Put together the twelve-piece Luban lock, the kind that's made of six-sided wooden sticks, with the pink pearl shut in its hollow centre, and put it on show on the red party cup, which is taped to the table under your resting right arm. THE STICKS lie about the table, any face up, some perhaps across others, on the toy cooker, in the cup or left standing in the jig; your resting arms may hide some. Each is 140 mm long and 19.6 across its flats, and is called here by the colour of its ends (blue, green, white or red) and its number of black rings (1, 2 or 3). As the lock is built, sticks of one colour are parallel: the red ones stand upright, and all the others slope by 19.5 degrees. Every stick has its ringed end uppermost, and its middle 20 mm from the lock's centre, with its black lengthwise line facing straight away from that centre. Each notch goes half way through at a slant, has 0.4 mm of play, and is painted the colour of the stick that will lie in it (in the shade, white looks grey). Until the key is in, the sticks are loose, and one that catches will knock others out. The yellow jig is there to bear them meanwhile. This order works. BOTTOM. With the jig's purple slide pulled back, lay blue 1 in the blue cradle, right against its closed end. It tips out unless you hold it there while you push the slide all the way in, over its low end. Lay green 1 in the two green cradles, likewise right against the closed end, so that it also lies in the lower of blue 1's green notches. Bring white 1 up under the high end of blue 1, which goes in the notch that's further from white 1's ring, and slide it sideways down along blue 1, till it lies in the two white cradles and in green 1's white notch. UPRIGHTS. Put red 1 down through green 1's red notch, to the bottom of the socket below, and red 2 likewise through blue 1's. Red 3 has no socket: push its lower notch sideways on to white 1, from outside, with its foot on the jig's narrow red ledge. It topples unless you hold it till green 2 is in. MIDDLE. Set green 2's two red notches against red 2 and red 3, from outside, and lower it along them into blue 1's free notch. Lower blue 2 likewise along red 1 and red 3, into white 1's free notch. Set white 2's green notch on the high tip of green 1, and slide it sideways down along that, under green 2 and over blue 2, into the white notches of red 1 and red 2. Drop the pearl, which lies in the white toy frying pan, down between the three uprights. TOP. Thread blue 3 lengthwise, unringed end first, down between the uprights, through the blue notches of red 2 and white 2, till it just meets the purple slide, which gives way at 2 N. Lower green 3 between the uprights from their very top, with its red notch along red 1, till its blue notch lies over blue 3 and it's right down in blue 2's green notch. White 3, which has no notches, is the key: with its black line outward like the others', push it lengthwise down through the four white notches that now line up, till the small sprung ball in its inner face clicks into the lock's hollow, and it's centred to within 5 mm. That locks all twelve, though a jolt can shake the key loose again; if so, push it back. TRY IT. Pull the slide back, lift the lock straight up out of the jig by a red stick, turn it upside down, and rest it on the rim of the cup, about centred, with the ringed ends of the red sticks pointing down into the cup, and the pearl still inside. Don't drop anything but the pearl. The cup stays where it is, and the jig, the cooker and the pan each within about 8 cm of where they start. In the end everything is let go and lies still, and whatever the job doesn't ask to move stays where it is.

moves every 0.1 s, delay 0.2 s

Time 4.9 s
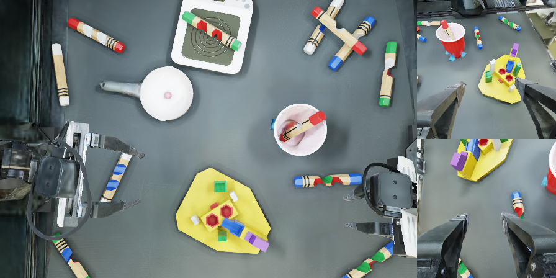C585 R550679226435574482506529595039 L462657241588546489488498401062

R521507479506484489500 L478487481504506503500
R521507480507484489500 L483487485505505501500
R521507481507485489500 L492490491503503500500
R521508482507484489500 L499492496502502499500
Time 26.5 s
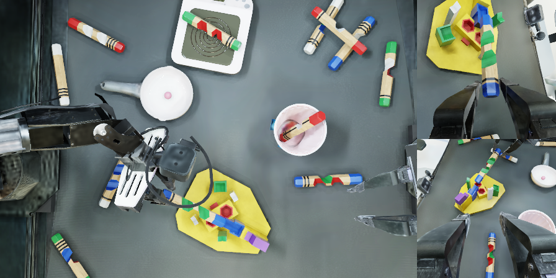C585 R544653233417553484482501598035 L471687232539575447473454415021

hold
hold
hold
hold
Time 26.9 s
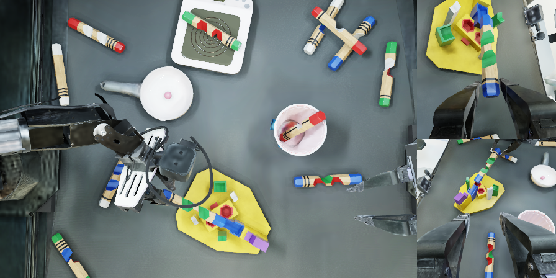C585 R544653233417553484482501598035 L470688232539575447474454415021

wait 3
L502502499
L504504499
L505505497499500499490
L506506497
L505506497
L505507497500500498490
L504505498
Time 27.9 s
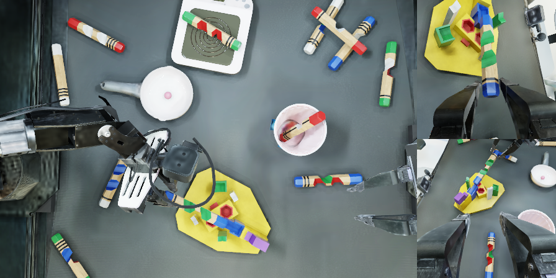C585 R544653233417553484482501598035 L472689231539574446474453416022

L502503499
hold
hold
hold
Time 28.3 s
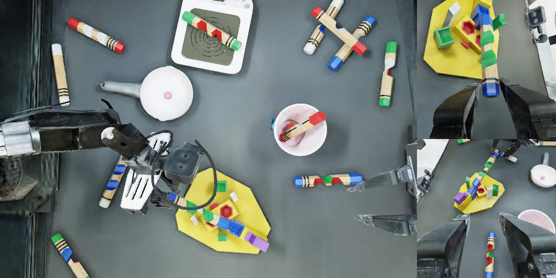C585 R544653233417553484482501598035 L472691230540574446474453416022

L502499501
L503498501
L504499500
L506500499
